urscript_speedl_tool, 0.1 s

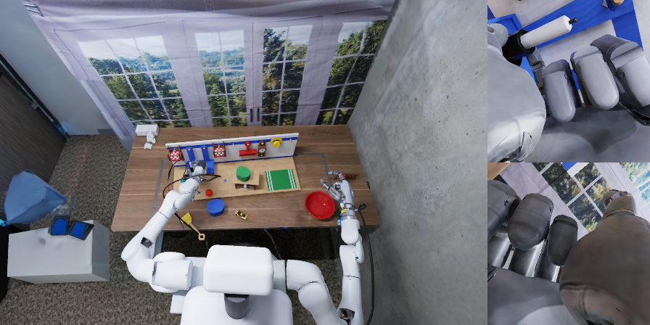R 393 1077 625, -61 34 71, -75 4 -66, 43, tips -59 -132 244, -56 -183 245, -21 -128 155, -1 -126 152, 16 -134 143. L -298 1270 805, -74 30 61, 62 -5 78, 21, tips -70 158 215, -70 188 215, -33 154 119, -11 157 116, 4 170 108. Camera 1381, 0 83 55, 100 0 0

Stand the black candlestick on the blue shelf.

speedl(in_tool([0.000, 0.000, 0.000, 0.00, 0.00, 0.00]), a=5) # right
rq_move(138) # right
set_thumb([0.000, 0.000, 0.000]) # right
set_index([0.000, 0.000, 0.000]) # right
set_middle([0.000, 0.000, 0.000]) # right
set_ring([0.000, 0.000, 0.000]) # right
set_little([0.000, 0.000, 0.000]) # right
speedl(in_tool([-0.006, -0.006, 0.029, 0.00, 0.00, 0.00]), a=5) # left
rq_move(255) # left
set_thumb([0.000, 0.000, 0.000]) # left
set_index([0.000, 0.000, 0.000]) # left
set_middle([0.000, 0.000, 0.000]) # left
set_ring([0.000, 0.000, 0.000]) # left
set_little([0.000, 0.000, 0.000]) # left
